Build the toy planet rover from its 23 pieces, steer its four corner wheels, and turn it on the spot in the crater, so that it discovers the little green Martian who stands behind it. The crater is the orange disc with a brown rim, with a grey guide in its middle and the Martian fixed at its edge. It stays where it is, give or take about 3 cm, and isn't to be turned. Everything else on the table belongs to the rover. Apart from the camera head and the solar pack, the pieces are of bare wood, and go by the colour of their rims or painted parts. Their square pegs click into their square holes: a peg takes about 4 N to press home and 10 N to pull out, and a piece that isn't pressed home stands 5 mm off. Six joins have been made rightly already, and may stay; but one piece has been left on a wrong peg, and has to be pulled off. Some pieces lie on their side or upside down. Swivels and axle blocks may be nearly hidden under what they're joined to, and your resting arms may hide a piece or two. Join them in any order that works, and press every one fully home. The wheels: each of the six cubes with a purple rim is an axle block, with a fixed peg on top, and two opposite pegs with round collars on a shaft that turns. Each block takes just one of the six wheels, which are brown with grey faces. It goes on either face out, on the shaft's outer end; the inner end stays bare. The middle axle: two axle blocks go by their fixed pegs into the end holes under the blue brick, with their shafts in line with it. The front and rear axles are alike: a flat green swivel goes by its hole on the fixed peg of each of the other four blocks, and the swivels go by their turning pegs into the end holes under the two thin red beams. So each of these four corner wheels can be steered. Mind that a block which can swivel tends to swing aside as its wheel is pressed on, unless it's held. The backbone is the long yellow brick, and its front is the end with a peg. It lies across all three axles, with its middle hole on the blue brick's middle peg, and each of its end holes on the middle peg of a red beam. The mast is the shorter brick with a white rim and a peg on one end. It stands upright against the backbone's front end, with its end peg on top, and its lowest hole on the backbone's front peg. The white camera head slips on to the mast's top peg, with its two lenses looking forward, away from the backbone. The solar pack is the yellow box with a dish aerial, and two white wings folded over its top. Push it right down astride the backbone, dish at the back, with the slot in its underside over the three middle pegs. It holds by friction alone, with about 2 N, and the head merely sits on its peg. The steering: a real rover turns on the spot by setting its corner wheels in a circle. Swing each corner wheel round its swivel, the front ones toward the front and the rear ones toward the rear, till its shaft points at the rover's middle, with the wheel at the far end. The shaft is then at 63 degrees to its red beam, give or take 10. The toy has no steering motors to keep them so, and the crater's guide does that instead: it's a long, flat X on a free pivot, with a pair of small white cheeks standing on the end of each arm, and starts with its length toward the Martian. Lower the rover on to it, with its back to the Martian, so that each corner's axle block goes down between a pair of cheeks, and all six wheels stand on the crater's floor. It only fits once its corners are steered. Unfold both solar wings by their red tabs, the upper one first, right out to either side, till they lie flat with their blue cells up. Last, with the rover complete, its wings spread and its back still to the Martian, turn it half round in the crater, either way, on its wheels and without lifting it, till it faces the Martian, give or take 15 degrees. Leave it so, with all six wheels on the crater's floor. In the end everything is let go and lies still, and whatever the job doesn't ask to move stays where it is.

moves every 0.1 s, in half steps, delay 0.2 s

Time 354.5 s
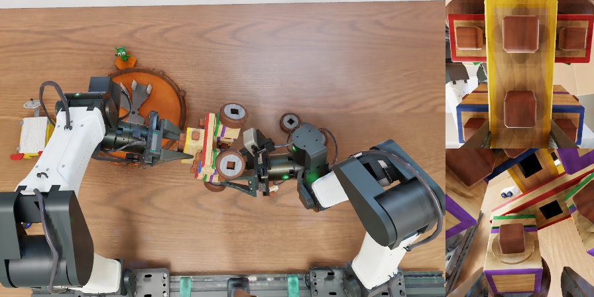C571 R496693301401514494501544590049 L478673307592539497507492599031

R559478519518500499515
R544480545524508496505
R530496600524524473500
R529514640519538451500
